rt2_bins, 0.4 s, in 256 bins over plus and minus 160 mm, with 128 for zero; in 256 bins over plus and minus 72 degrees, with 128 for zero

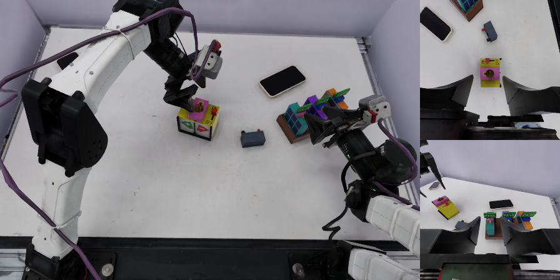R 342 -273 156, 92 40 1, 40 -92 -3, 52. L 394 22 143, -21 -68 -71, -95 32 -2, 78. Camera -2 8 698, 44 -3 -90, 0 -100 3

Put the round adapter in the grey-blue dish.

0 127 128 127 128 129 128 116 129 128 128 128 128 128 48
